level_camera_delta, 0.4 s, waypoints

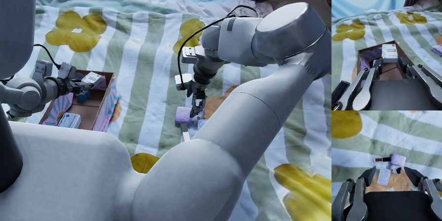R 85 857 764, -17 98 10, -10 -11 99, 82. L -269 869 876, 38 60 71, 90 -5 -44, 40. Camera 1006, 1 75 66, 100 -1 0

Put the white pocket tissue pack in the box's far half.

R555524494504511493501 L500554500500500500487
